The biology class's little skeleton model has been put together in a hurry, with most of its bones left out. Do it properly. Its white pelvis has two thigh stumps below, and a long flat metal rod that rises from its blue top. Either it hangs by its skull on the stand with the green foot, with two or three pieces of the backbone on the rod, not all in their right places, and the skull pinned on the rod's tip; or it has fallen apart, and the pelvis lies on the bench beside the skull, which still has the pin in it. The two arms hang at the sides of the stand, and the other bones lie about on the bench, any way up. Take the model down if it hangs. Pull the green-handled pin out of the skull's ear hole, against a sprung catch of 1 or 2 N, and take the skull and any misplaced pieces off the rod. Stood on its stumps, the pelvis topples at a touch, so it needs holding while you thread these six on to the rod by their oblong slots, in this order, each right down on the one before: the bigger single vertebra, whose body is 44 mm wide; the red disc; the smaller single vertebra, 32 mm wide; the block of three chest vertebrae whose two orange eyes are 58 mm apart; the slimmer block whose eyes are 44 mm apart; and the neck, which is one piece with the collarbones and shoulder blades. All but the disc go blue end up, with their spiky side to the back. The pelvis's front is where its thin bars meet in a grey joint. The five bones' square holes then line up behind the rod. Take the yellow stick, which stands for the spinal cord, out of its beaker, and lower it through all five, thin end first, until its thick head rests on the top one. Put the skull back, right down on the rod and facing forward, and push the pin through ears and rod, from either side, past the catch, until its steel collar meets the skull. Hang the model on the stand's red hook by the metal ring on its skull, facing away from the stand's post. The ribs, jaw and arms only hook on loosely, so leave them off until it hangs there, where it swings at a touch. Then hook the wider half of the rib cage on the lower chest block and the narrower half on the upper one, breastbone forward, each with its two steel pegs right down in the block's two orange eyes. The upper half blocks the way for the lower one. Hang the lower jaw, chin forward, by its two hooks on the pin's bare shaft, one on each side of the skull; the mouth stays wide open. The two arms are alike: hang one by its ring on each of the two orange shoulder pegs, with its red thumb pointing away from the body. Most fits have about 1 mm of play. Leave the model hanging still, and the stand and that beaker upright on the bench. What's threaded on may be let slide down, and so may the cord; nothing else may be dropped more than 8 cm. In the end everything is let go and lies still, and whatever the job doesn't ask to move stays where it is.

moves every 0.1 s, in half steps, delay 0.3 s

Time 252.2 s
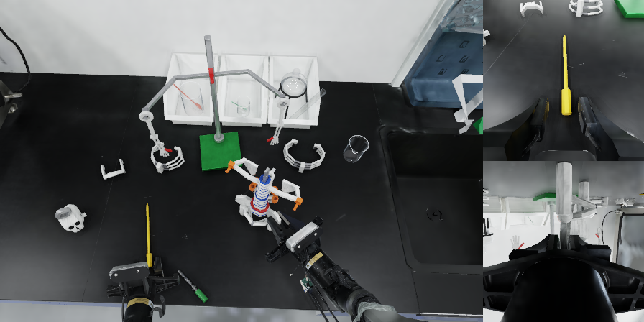C563 R521690312443520580418499442008 L442710290488560579599501515035

L500498504
L500498504500498500466
L500498504500498500466
L500498504500498500481
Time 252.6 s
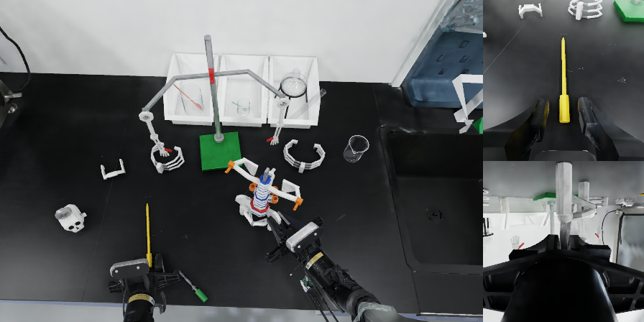C563 R521690312443520580418499442008 L442711292488559580599500515034

L499496502501498498491
L499498502501498498491
L499498502501498498491
hold
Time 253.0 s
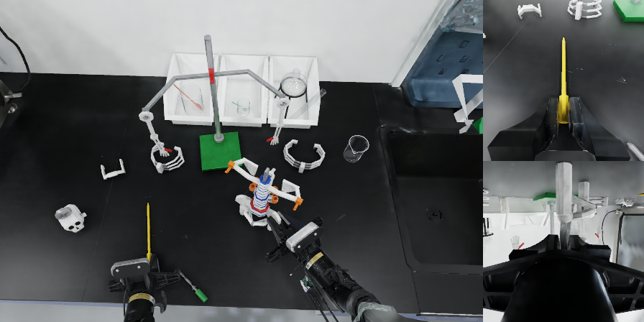C563 R521690312443520580418499442008 L442711292488559580599501514010

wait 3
R499496502 L500476500
R499492502 L500454500
R499490502 L505434498503500490491
R499488502 L510424498508500481491
R501488503503500499492 L518428496508502468491
R502488505505498498492 L525434495507502461491
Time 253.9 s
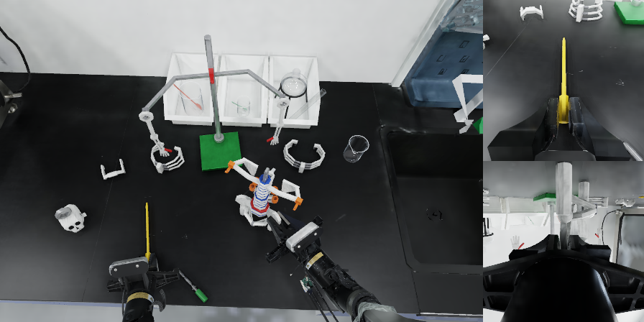C563 R521690312443520580418499442008 L442707292488560579599499516010

R502486505509496496492 L532440494505504455491
R502484505513494493492 L536442492505504453491
R503480508517490489492 L537442490506504451491
R503478511519488485492 L540442489506506451491
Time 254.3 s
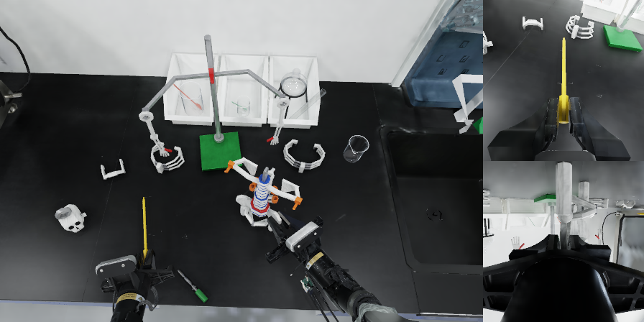C563 R521690312443521580418500442008 L444696292497558581597482517010

R502476513524484481492 L541440486503508452491
R501474514527482478492 L544440485502510454491
R503472515530482477492 L543436482501510455491
R503472515531482476492 L544436480499510454491
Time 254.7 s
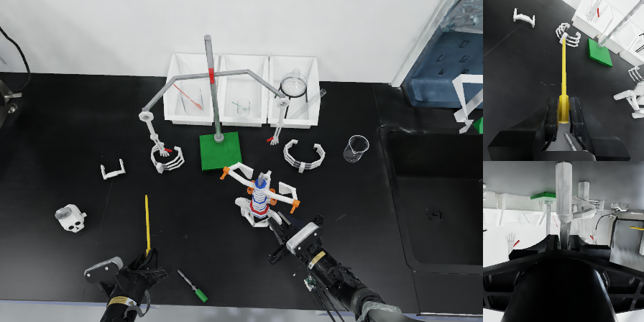C563 R521689312440521577422507437008 L448688290511555583587454518010

R504470518532482478492 L544434476499512454491
R504470518532480478492 L544432473497512453491
R504470518531482480492 L543430470495514454491
R504470518530482482492 L542428468492516455491
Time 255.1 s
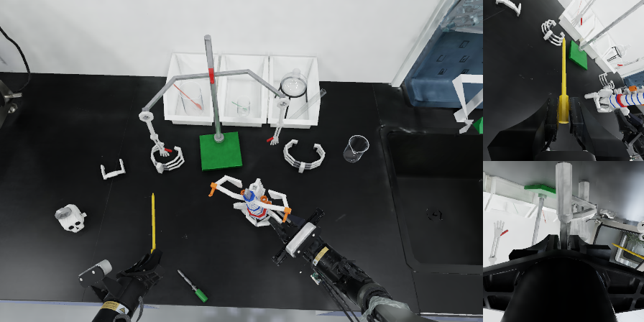C563 R521688312434520573431523431008 L453679288525550583574435517010

R502472517527484483492 L542426463489516456491
R504474518525486486492 L543422462488516455491
R504474518521488491492 L542422459481514454491
R505476516519492494492 L540422458479516458491
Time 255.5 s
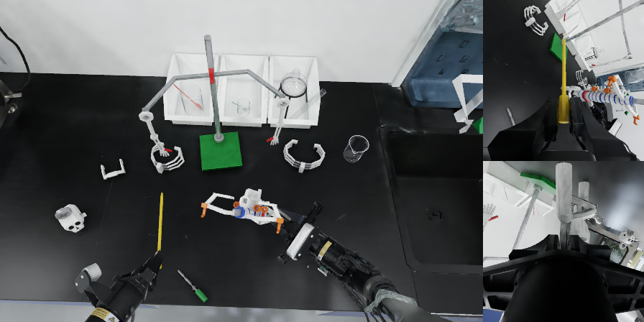C563 R521687313428521566446543427008 L459666283542542580553417516010

R505476516514496499492 L528448467484514471491
R505476516511498501492 L528448467481512472491
R505476516510500503492 L531438467477512470491
R507476517509502505492 L526448473480510474491
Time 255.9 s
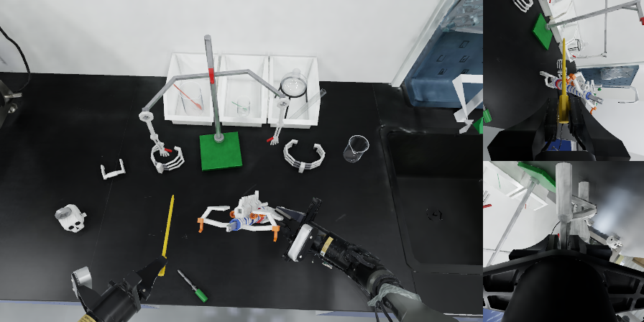C563 R521687313424522561457554427008 L464654278556536575532408521010

R506476519506504505492 L526444473475510475491
R506476519505504507492 L527438474469510473491
R503476515505502507492 L533428477460508468491
R502480510503502506492 L534430482455508470491
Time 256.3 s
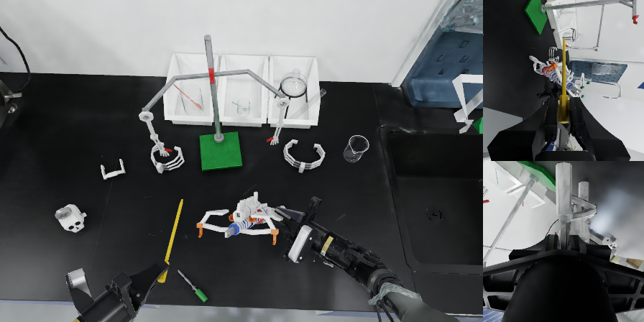C563 R521687313423522560460556428008 L468645274563534569520406528010

R500482504503502506492 L536436492451506472491
R497486501 L537444499450506476491
R497488501 L538450509449502477491
R496492498 L543454513447502477491
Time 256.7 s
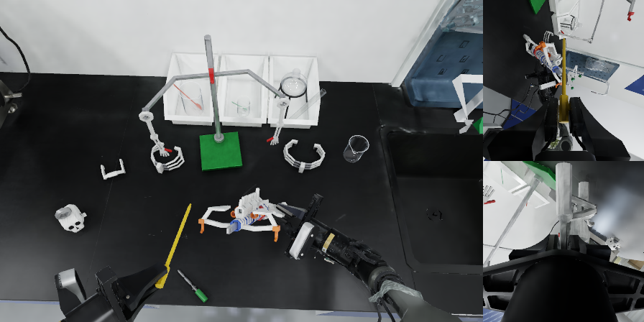C563 R522686315424521562459557429008 L471631271570534562507410542010

R496496498 L547458522446500478491
R496496498 L550462522450500478491
R498496499 L540476514461502484491
R498498499 L538484513466502487491
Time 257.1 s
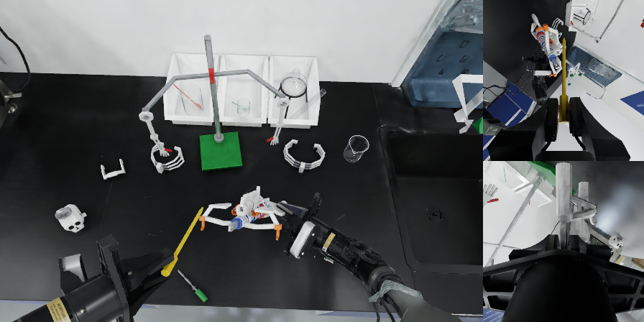C563 R522685315424519562457557430008 L476622274573542553497423564010

L537486511473504488491
L538486509473502488491
L534486504476502490491
L528488499482504491491
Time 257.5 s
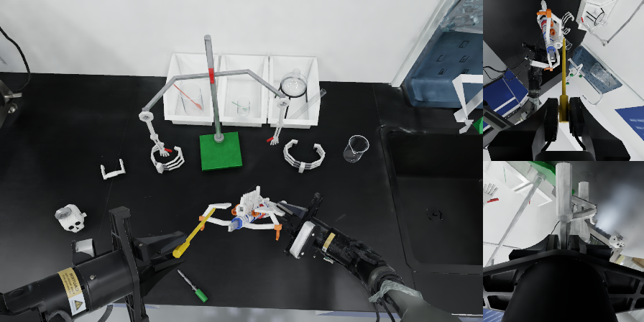C563 R522685315424519562457557430008 L480618278575547547491437577010

L526490498484504492491
L526492498485504490491
L529490497485504490491
L529490497484504492491
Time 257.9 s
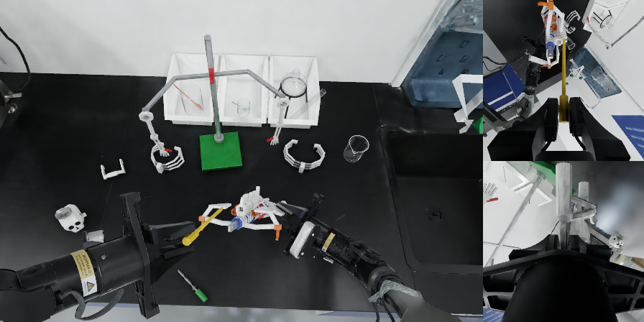C563 R522685315424519562457557430008 L483617281575549544488445583010

L526490493487506491491
L521492491489506492491
L516492486492506494491
L515490485493506492491
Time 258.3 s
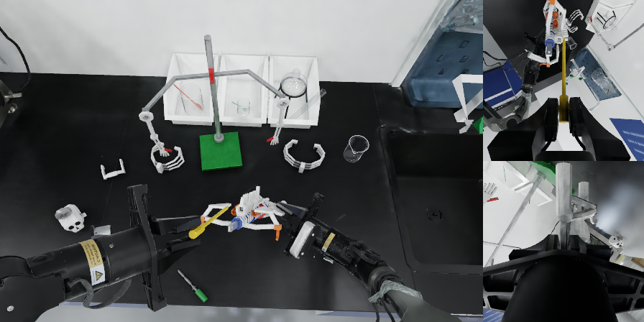C563 R522685315424519562457557430008 L485616283575551542486450586010

L515490485495506493491
L515490485495506493491
L514490487497504494491
L510492489496504495491
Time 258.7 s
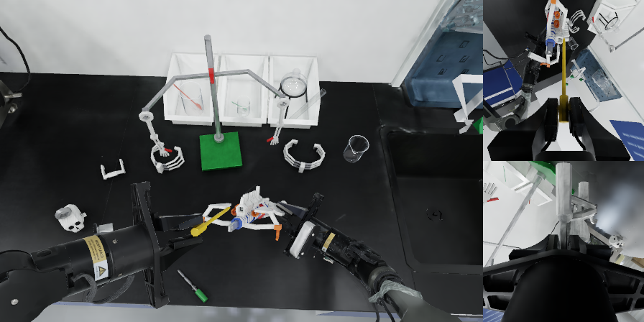C563 R522684315424519562457557430008 L486617284576551541486452587010

L505496494
L502498496
hold
hold
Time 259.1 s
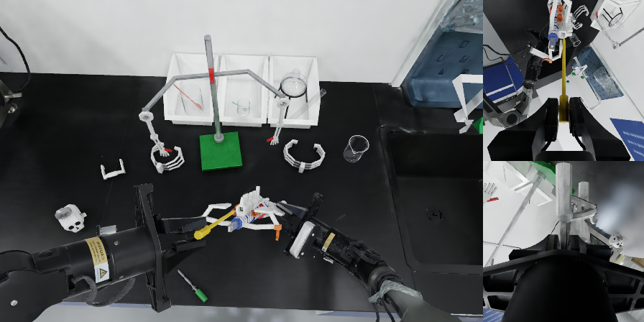C563 R522684315424519562457557430008 L487616282577550538487454588010

hold
L501504507
L501508512500502500491
L501510516
L501508516501504498491
L500508513
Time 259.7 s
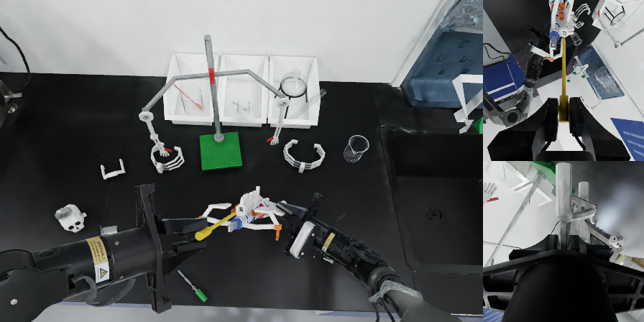C563 R522684315424519562457557430008 L488616282578550538487454588010

L500510509
L502510505
L502512505
L501510507
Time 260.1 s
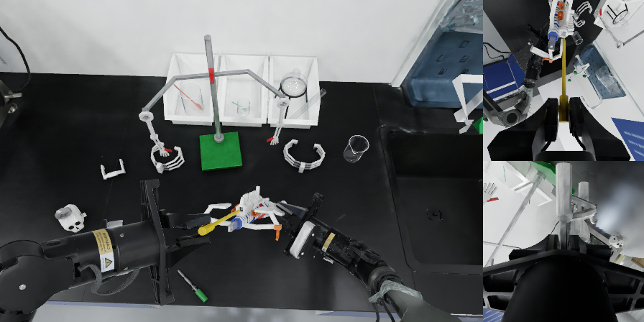C563 R522684315424519562457557430008 L489617284579550536488455589010

L499508506
L499506506
L500504504
L500502504
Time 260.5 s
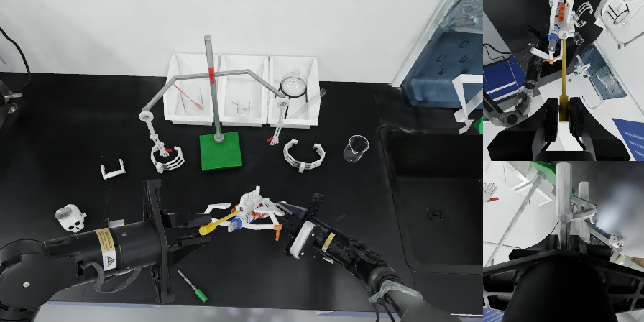C563 R522684315424519562457557430008 L489618285579550535489455589010

L498502504
hold
hold
hold
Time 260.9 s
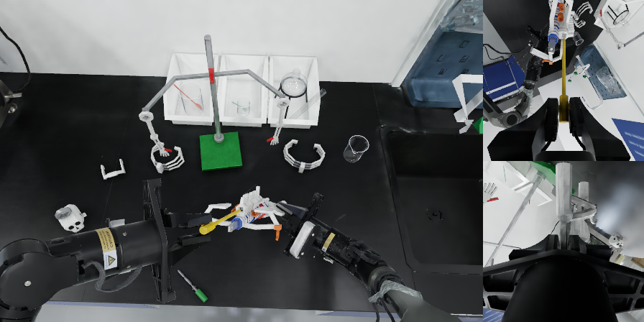C563 R522684315424519562457557430008 L489618285579550535488455589010

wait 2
L499498502
hold
L497502505
L495506509
L501510507
L506514505499502502491
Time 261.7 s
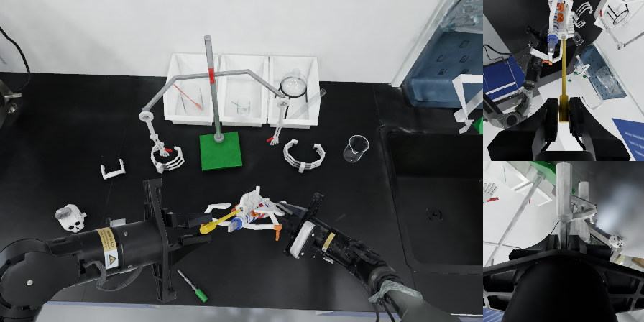C563 R522684315424519562457557430008 L489619285579550536488455589010

L508516506
L508516506
L511516506
L510516507
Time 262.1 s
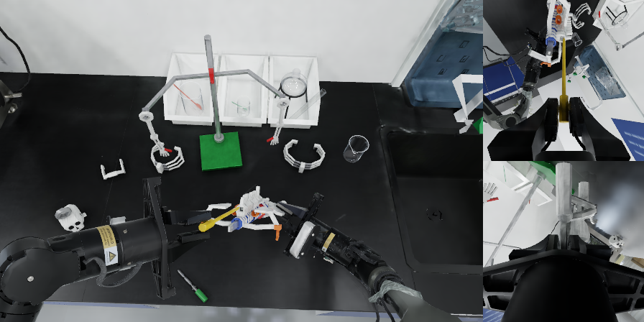C563 R522684315424519562457557430008 L489620286579550536488455588010

L509512505
L506506501
L504504500
L504502500
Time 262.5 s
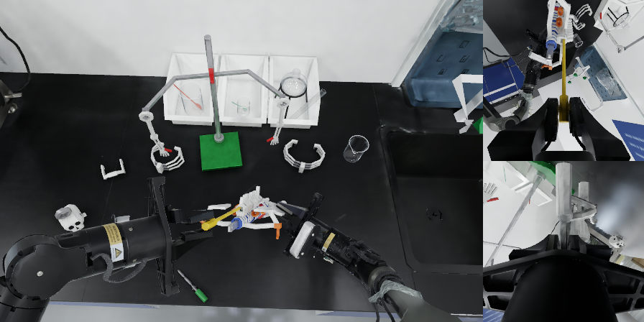C563 R522685315424519562457557430008 L489622287579550535489455589010

L504502500
hold
hold
hold
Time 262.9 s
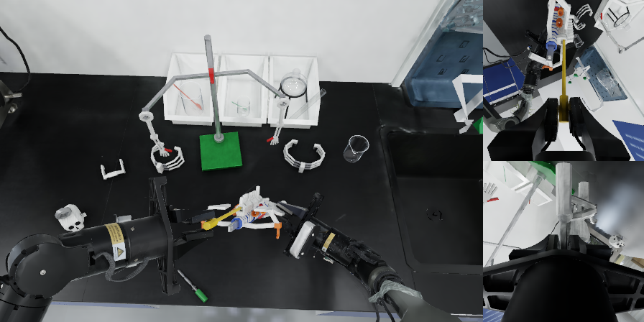C563 R522685315424519562457557430008 L490623288579550535489455589010

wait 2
L502506501
L503510504
L506518510
L509522514
L510526515
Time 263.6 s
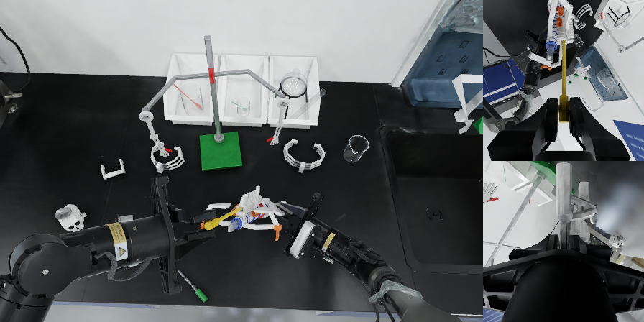C563 R522684315424519562457557430008 L490623288579550535489455589010

L510526515
L507516508
L506514505
L506512505
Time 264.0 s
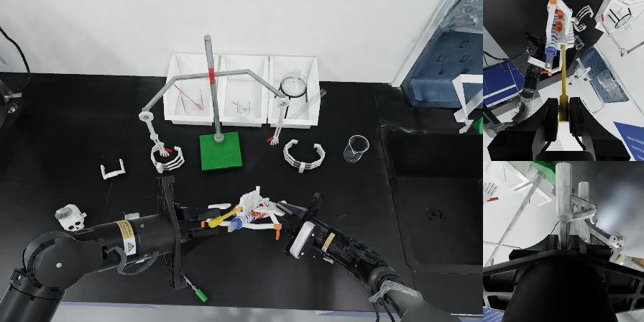C563 R522684315424519562457557430008 L492627290579550535489455589010

L506512505
L506514505
L504514505
L504512505
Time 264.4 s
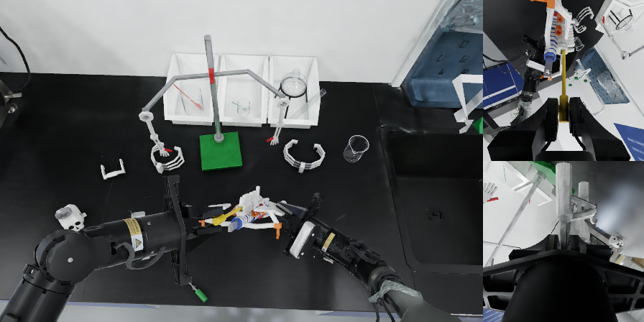C563 R522684315424519562457557430008 L493630292579550535489455589010

L505510503
L503504499
L501500498
L500498496
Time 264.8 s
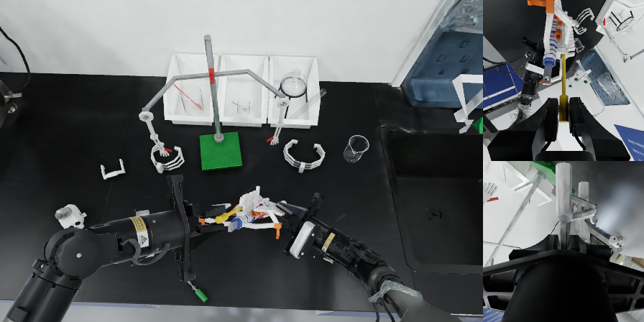C563 R522684315424519562457557430008 L494632293579550535489455589010

L500498496
L500496496
L500498496
L500498496
L500498496
L499498497
L499498497
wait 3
L499498497500500500524
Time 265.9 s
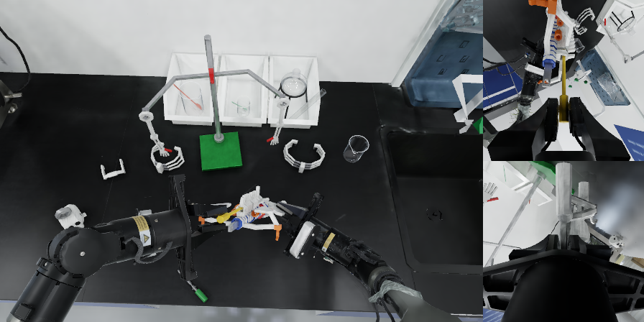C563 R522684315424519562457557430008 L494633293579550535489455589010

L499498497500500500524
L499498497500500500517
hold
hold
hold
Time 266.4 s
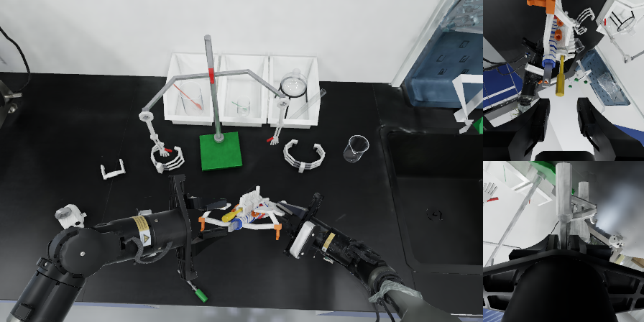C563 R522684315424519562457557430008 L494633293579550535489455589031

hold
hold
hold
hold
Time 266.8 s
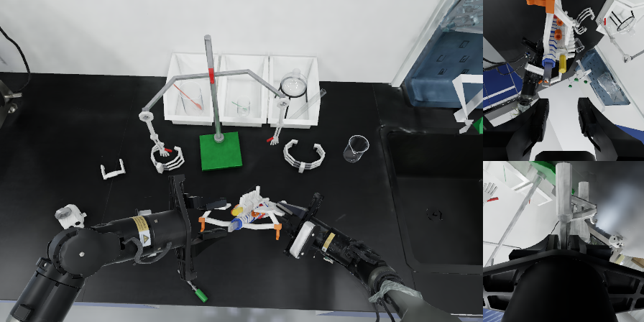C563 R522684315424519562457557430008 L494633293579550535489455589033

hold
R498500499497500501492 L475488491
R496500500 L453474482
R496498498495504506492 L428482482505494503500
R496500498491506509492 L417494486513488505500
R498500499491506509492 L437506494512490504500
R502504496488508510492 L447530506514488507507
R502506496485510510492 L449550516517484511507
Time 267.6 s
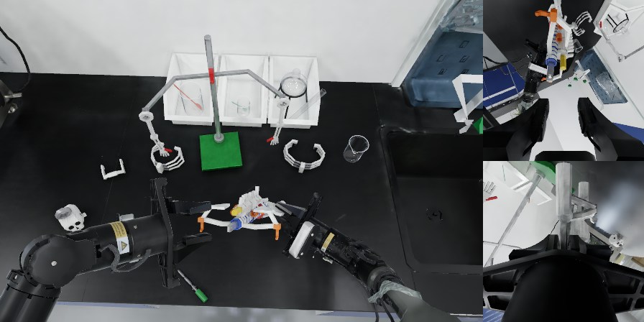C563 R521684315424518562456556430008 L486630290578550537488453588033

R501506494485512512492 L446562521520482513500
R500510496485512512492 L446566526521480516505
R502512496482514513492 L446570526522480518505
R502514496481514515492 L446574526521480520500
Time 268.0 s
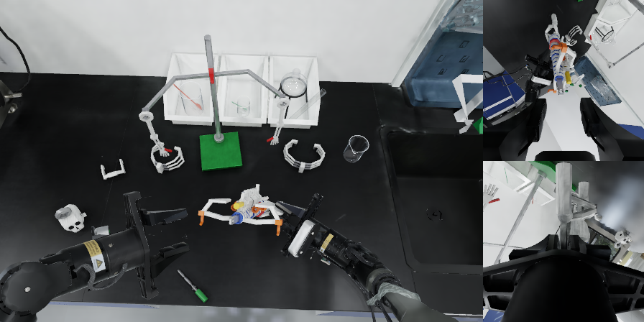C563 R521683315425517564451551429008 L477635288573550546486445582039

R503512495485510510492 L462552521515486515500
R503512495485510510492 L460552520512486515505
R501512494485510512492 L456560520515486519505
R499514493482512513492 L448574518515484524500
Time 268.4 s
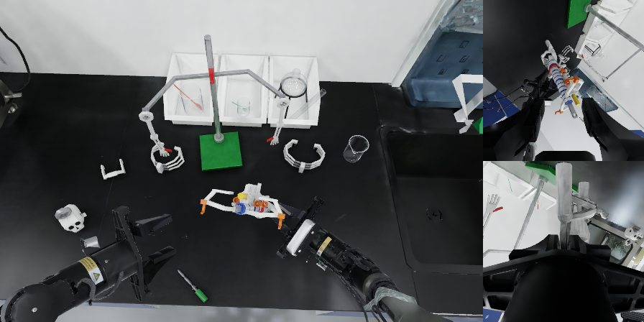C563 R521684315429516568443542430008 L469646290564551558485435574044

R498514495485510510492 L459554517510488519500
R500514496485510510492 L460554515511488522505
R499514493485510512492 L456562515511488526505
R499514493484512514492 L450572514511486531500
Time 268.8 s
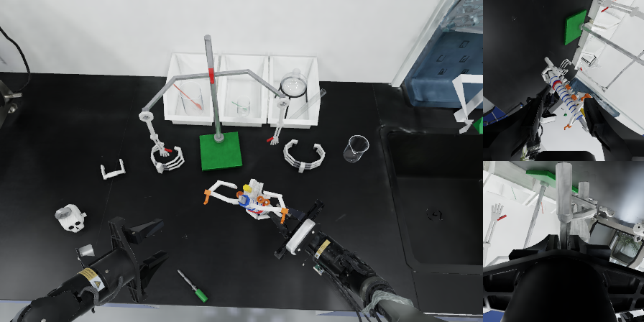C563 R521685315432517571436533431008 L463655290556551565486428568048

R497514492483512516492 L449576511512486533500
R497514492483512516492 L447576511512488538500
R497512492485510512492 L451566511511490535500
R497512492485510512492 L449566511509492539508
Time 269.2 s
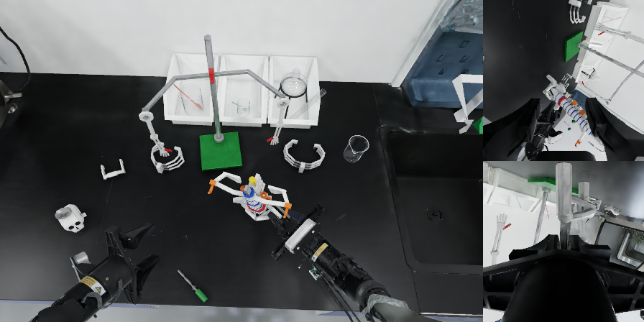C563 R521686314436517575429523433008 L456664291545553572490423563053

R497512492485510512492 L444570511509492543508
R497510492488506510492 L454558510506494539500
R497510492489506508492 L451560511504494543500
R496510491489506508492 L446564512503494549500
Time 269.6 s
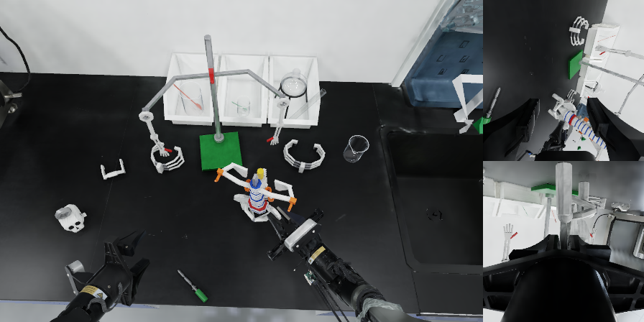C563 R521687314440518578423513437008 L449673291533555577497419559057

R496510491492504507492 L439568513502496556507
R496510491494502503492 L436564514502498560507
R496510491 L438554515504500561505
R493510492 L440546516503502563500
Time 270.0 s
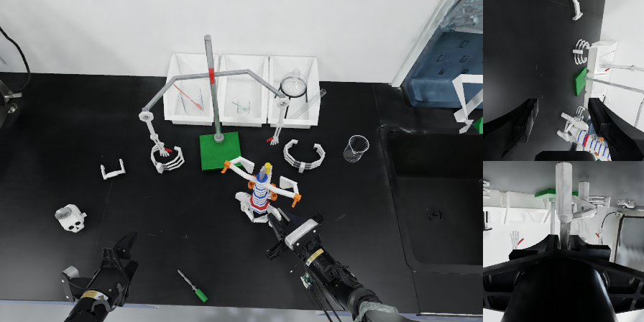C563 R521688314444520580418503442008 L440682291515557581510418556062

R493508492 L442536519502504564500
R493508492 L444530520501504566500
R493510492499494497492 L446526521500504565500
R493512492499494497492 L446522521498504564500
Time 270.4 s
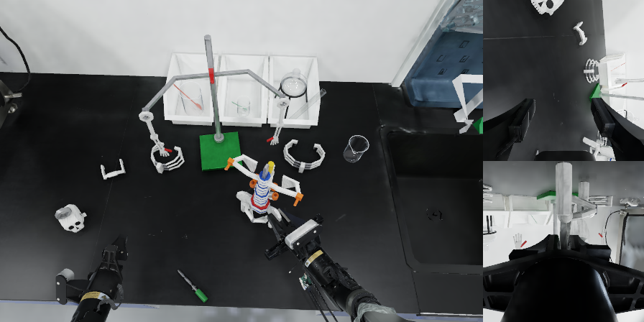C563 R521689314445520581417500444008 L430690292497558581528423557068

R495512493 L445518523498506564500
R497514494 L445514523498506564500
R496512495 L448510525496506563500
R496508495 L449506528495508565500
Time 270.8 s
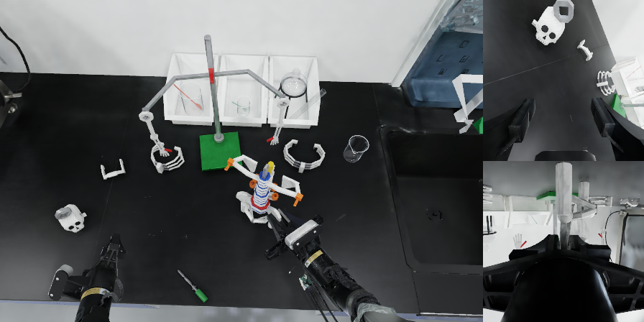C563 R521689314445520581417500444008 L421695294479557580548435559068

R497504496 L450502530495508565500
R497504496 L453496534496508563500
R497504496 L454492539496510563500
R497504496 L455492542494510563500
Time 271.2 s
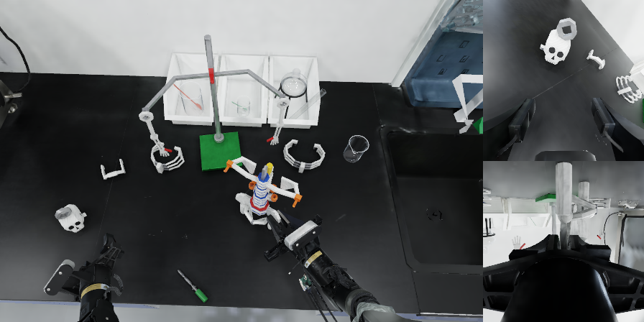C563 R521690313445521581418500443008 L413699295464553577563454562068

R497504496 L462492543494510558500
R499504497 L470490545498512551500
R501504498 L478488542499512545500
L484486539501512537500
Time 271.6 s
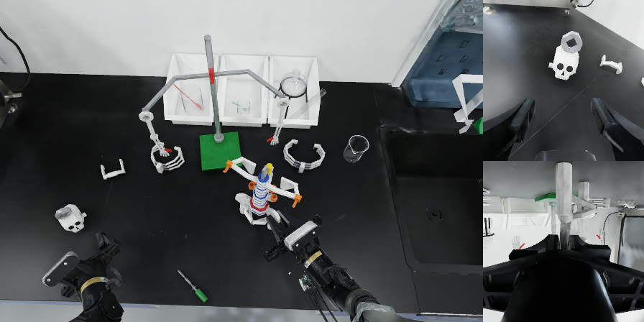C563 R521690313444521580418500443008 L404701298450547573573477565068

L489484537503512529500
L492484537504512522500
L493484535505512521500
L493484535505512521500
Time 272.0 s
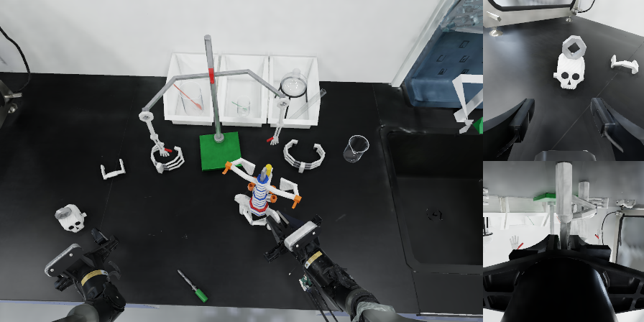C563 R521690313443520580418500442008 L400703301443542571575492565068

L493484535505512521500
L497482532506512519500
L503480529507512517500
L505478525508512515500
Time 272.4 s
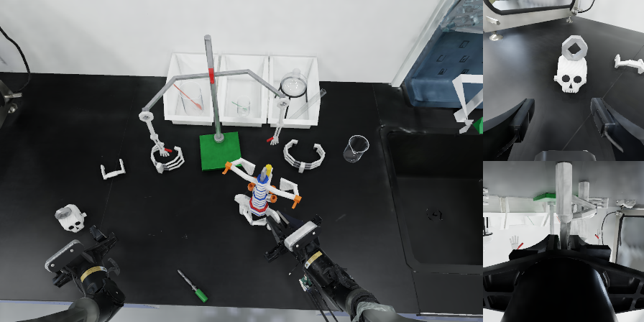C563 R521690313443520580418500442008 L398704303442541570576496565068

L505476525508512515500
L506476523508512515500
L506476523508512515500
L505480521507510513500
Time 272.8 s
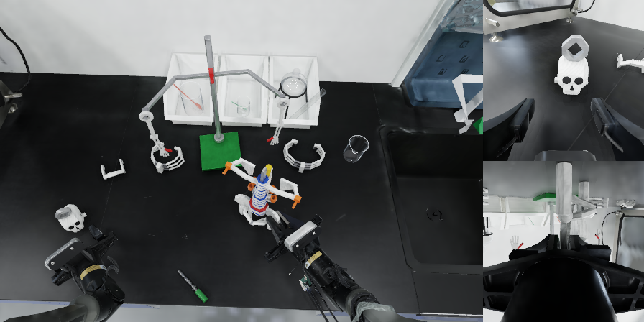C563 R521690313443520580418500442008 L397705303441541570576497565068

L505486516505508507500
L503492508503504504500
L501496503
hold
